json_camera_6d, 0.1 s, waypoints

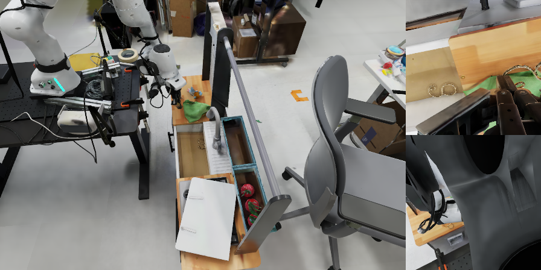R -126 -151 1288, 15 63 76, 8 -77 63, 3. Camera 1160, 0 -61 -79
{"arm": {"position": [-0.126, -0.151, 1.288], "rotation": [-0.986, 0.033, 0.164, 0.079, -0.773, 0.629], "gripper": 0.003}}

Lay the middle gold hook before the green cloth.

{"arm": {"position": [-0.141, -0.161, 1.313], "rotation": [-0.984, 0.009, 0.177, 0.107, -0.768, 0.631], "gripper": 0.000}}
